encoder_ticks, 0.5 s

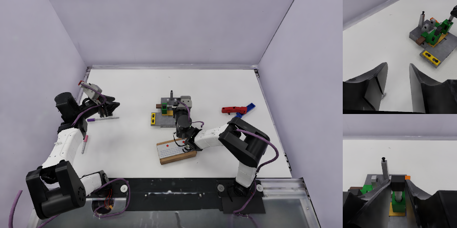R joints 51 107 44 65 51 -3, 378 -40 147, 100 1 1, 1 -100 -1, 20. L joints 16 69 38 15 61 15, 343 262 208, 70 -70 -15, -71 -70 -1, 38. Camera -109 13 853, 51 -1 -86, -1 -100 1
2630,3267,2546,2785,2634,2017,20,2233,2836,2485,2215,2745,2217,38

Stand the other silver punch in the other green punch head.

2633,3318,2532,2851,2636,2010,0,2233,2836,2485,2215,2745,2217,39
